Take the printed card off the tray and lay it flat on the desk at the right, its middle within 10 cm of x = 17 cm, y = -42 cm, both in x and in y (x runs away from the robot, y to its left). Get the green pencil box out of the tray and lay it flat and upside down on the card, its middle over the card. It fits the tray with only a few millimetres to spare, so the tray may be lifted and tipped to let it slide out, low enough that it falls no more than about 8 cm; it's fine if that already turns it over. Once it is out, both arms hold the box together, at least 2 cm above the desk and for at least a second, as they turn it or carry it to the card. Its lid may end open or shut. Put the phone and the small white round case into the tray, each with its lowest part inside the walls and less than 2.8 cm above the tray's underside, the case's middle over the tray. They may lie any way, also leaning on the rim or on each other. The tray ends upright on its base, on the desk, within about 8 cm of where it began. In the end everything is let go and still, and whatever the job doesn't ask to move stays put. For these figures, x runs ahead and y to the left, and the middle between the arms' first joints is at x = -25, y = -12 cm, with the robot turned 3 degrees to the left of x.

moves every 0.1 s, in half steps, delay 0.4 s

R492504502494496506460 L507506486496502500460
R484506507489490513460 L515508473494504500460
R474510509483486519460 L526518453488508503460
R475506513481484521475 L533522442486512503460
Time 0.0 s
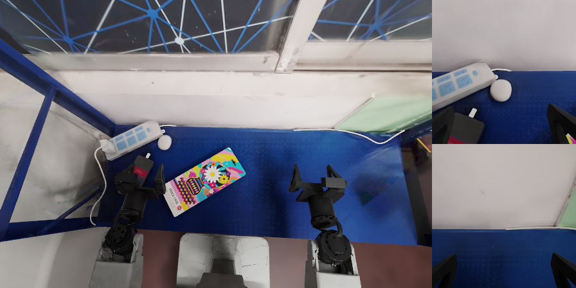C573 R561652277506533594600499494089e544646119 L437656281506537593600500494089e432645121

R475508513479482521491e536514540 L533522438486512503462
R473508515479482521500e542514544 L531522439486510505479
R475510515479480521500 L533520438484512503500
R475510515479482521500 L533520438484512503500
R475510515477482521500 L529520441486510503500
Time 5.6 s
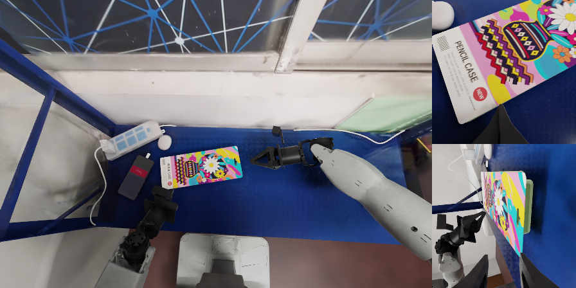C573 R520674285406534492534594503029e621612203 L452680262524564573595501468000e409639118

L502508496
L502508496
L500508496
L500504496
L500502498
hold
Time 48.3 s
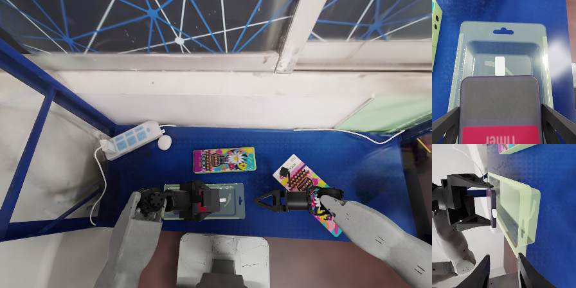C573 R521674253404528501528596500026e633608177 L485679253569573501503498400076e416652149

L502514496499500486490
L502510498501500488490
L502502500502500494490
hold
L502494500
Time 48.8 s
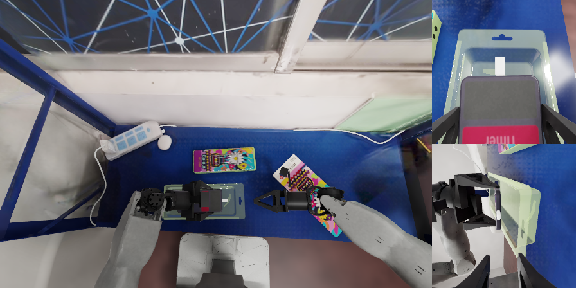C573 R521674253404528501528596500026e633608177 L486681253576566501501499400076e415651149

L502494500
L502494500
L500496500
hold
hold
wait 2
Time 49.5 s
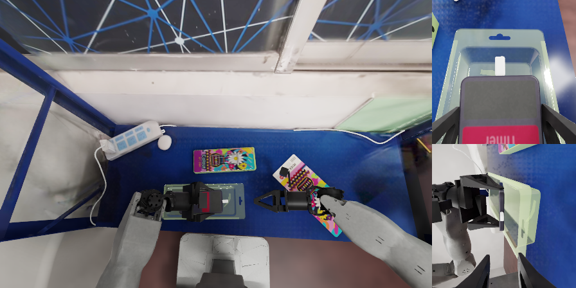C573 R521674253404528501528596500026e633608177 L486683252579562500501499400076e417651147

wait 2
L500496500500500500514
L500492502500500500507
L500474500500500500506
L498464500
L498456500
L498454502
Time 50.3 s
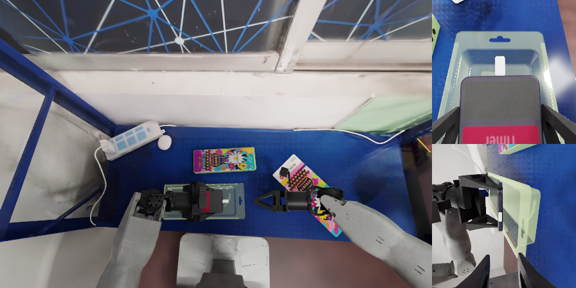C573 R521674253404528501528596500026e633608177 L487683253579561501501500400076e417651147

L498472502
L496494502e484498507
L496506500e486498503
L494510500
L498508500
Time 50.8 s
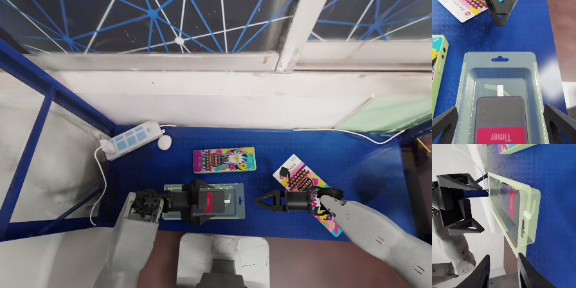C573 R521674253404528501528596500026e633608177 L488672253580560501501501400083e416651148

L500506500
L500504500
hold
hold
hold
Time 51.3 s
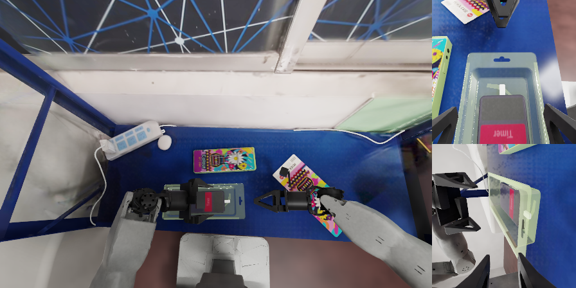C573 R521674253404528501528596500026e633608177 L487671253580561501501501400083e414651149

hold
L500500502500498500500e502500498
L503498514500492498500e506502500
L507494528504486494500e510502502
L508488544506480492500e514504501
L509482556506474490500e520504503
L505476570507466488500e524506505
L500476580509462486500e526506505
L494476584507458486500e530506507
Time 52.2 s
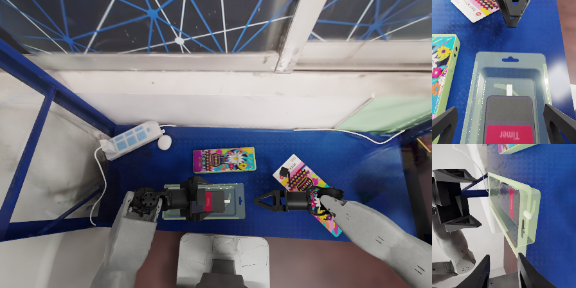C573 R521674253404528501528596500026e633608177 L487671256580560507508502400083e415651149

L486478589505454486500e534506508
L478476591505450486500e536506508
L468480592503448488500e539506510
L458486586501448488500e541506510
L448490582500446490500e541506510
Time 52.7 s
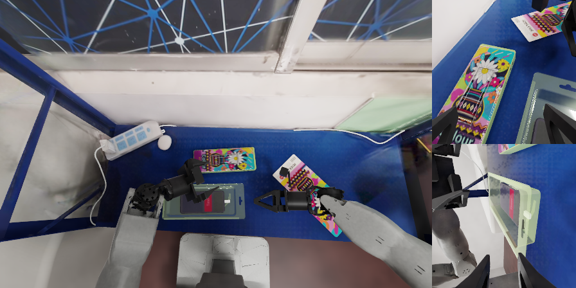C573 R521674253404528501528596500026e633608177 L487666276578550538540506409083e421653150

L439496573498444490500e542504510
L435500563496446492500e542504510
L432508551492446494500e542502510
L430514541490448494500e543502512
L433518531490452494500e541502510
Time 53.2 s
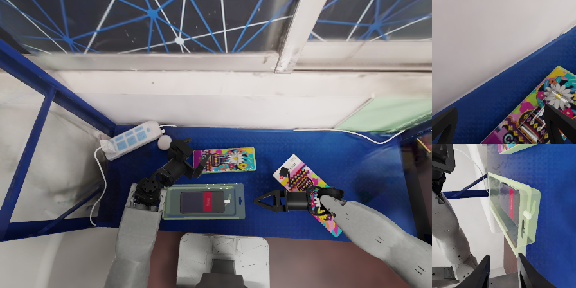C573 R521674253404528501528596500026e633608177 L477663297558542569576503435083e429654152

L433524519488454497500e541500510
L438528509486456499500e538500508
L444526501486460499500e536500508
L454526496486464499500e532498509
L456524492486468501500e530498509
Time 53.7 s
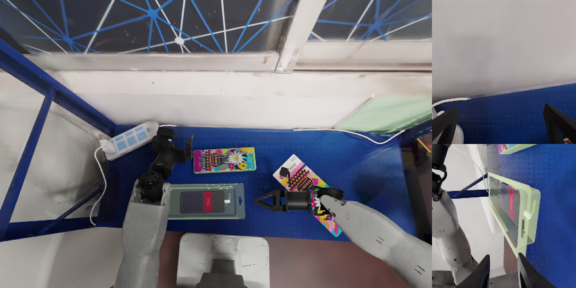C573 R521674253404528501528596500026e633608177 L459666309521546586598497478083e439655155

L463522488486474501500e526498509
L469518487488478501500e522498507
L477516489490482500500e518498505
L486512491492488500500e514498503
L492506494496492500500e508500502
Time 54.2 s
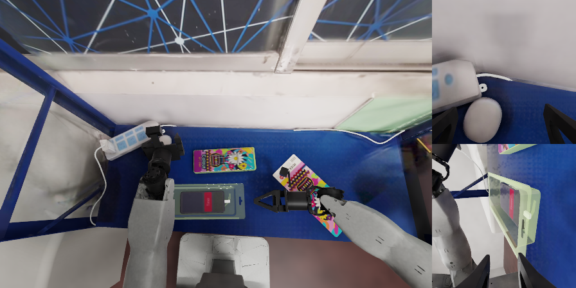C573 R521674253404528501528596500026e633608177 L443673309488558581599498516083e447655157

L494502498e504500500
hold
hold
hold
hold
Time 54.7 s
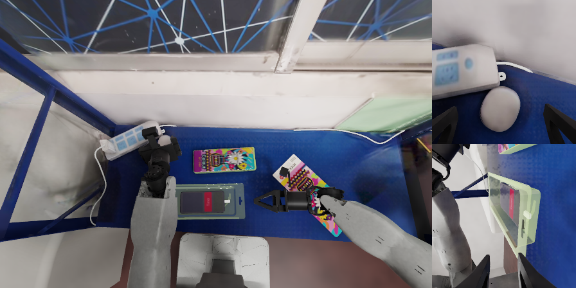C573 R521674253404528501528596500026e633608177 L439676307478563575596501527083e450654158

L496510506
L495520514500496500500
L493532520
L493534522500494500500e463504522
L495522514e453506516
L494518508
L482518503
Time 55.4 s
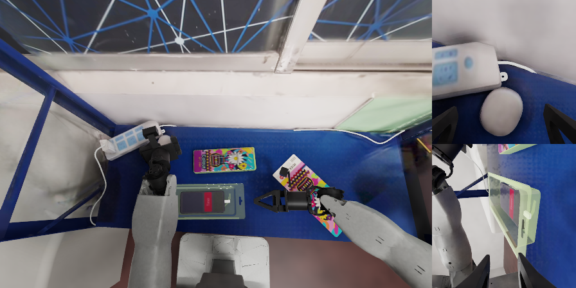C573 R521674253404528501528596500026e633608177 L438678308477563574596501528083e451654159

L492522500
L498516498e466502502
L500512500e462502502
L494510502
L486512501
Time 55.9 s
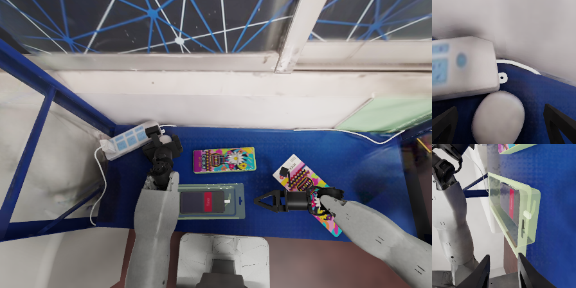C573 R521674253404528501528596500026e633608177 L438685311476563573595500531083e445655162

L494514500
L498516500
L500510500e480500501
Le482500501
L496496502
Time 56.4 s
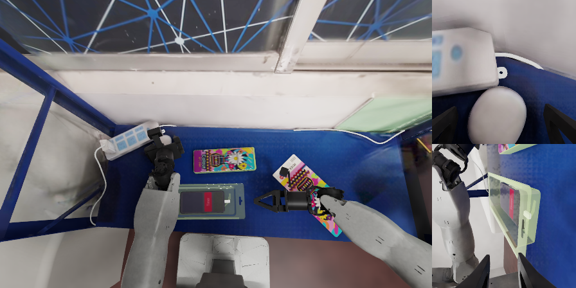C573 R521674253404528501528596500026e633608177 L438689311476563573595500531083e441655162

L494496502
L496498500
hold
R500498504508498498540 L498498500500500500460
R500496508514494497540 L498500500500500500460
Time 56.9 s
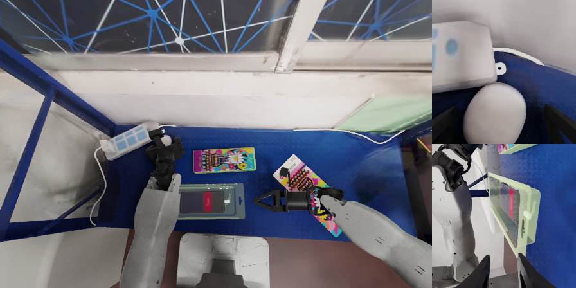C573 R521674253404528501528596500026e633608177 L439691310476564573595500531083e439655163

R499494512522490499540 L498486500500500500460
R497494518528490501530 L498470500500500500460
R499496520530490499518 L507448488500512500460e461498488
R497494518528488499507e499494522 L517434475502524500460e433496475
R497496512516492499500e501492518 L505454478502520502490
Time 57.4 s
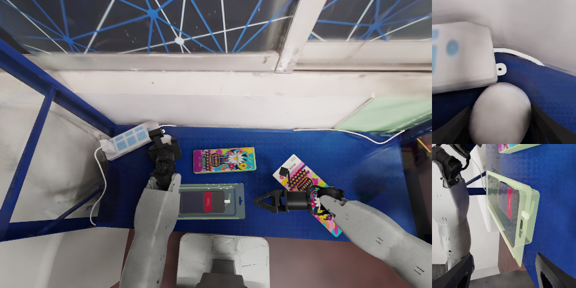C573 R521674253404530500530595507066e633608178 L438691310476564573595500531056e438655162

R499494518520494499500 L503478468498522502490
R499492522528492499500 L516484459496532502490
R499494518528488497500 L528480453498540502490
R497490520528488499500 L516488453498540504490e373470476
R497492520530488499500 L510500454498538504490e369462482
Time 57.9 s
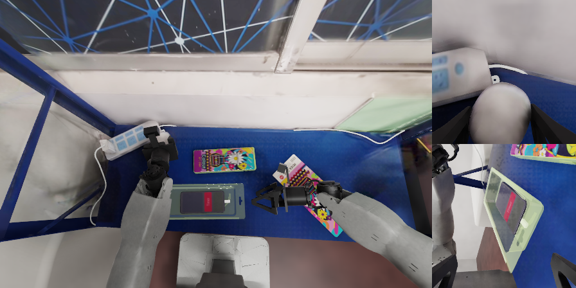C573 R520674255405531498529592528089e633608181 L440678309484562577598500520056e430655160

R497496516530488499500 L516502451500542502490e367456486
R497496516530488499500 L524502447500546502490e369448490
R497494518528488499500 L523504443498546502490e374442496
R497494520528488499500 L521504443498546504490e378438504
R495494522530488497500 L523502443498548502490e384434511
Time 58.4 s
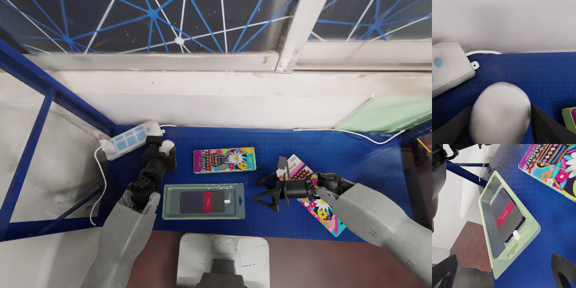C573 R520672260406533497526579556089e632607184 L446675299509564577599500489056e406649155

R495494520530488497500 L523502443498548502490e393434515
R495494520528488497500e492508508 L522504445498548502490e403434520
R497496522528488495500e490508508 L520504447500546504490e415438524
R495498522528488495500 L516504451500542504490
R495498522528488495500 L514496461502538502490
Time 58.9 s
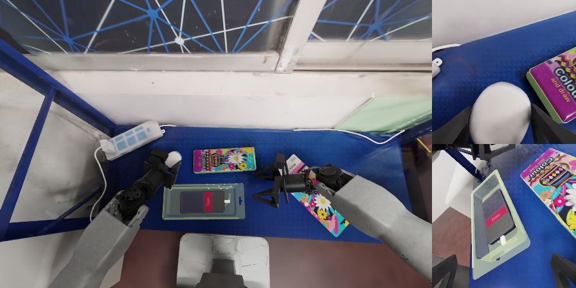C573 R520671264407536496520561577089e631607188 L452676288534564569590500456056e382638155

R495498526530490493500 L516494465502538502490
R495496528530490491500 L520496461500538502490
R495498526528488491500 L518498461500538502490
R495498530528490489500 L518498465502538502490
R493496532528490489500 L518498465502538502490
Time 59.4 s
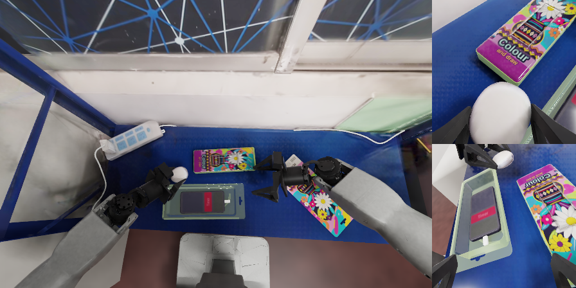C573 R519671270409542496514538592089e629608191 L458677275557565550566500425056e364625161

R494498534527490487500 L516498465500536502490
R494500534527490487500 L516498465500536500490
R494498536527492487500 L518498465500538500490
R494498536527492487500 L518500465500538502490
R493500532525492487500 L515512475500528508490
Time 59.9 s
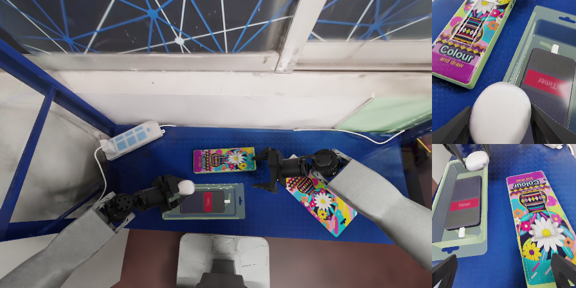C573 R519671276414552499507513599089e628608195 L465677263571565527536500407056e357618168

R493500526522494489500e488508511 L509520488502518510490
R493500522518494493500e490510506 L508524490500514510490
R494502510508496498500 L506514494498508504490
R496510504504498498500 L506510502498502504490
R500516504 L504514502500500506490
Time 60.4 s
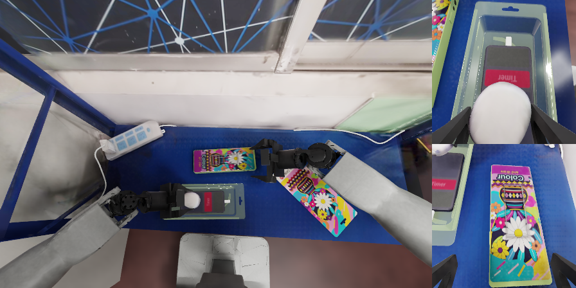C573 R519672284422562506499489599089e627607199 L469679254573568505506500400056e356616175

R498518504504500498500 L502516500500500506490
R498516504 L504516498498500504490
R498514504504498498500 L504518498498500506490
R498516502 L504516500500500506490
R498514502 L506510500500500504490
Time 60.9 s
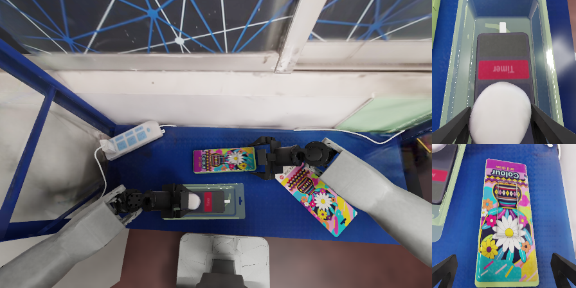C573 R518673287423563509496482598089e625608201 L469683253569572501501501400056e357617177

R498508502 L504506500
R498504502
hold
hold
hold
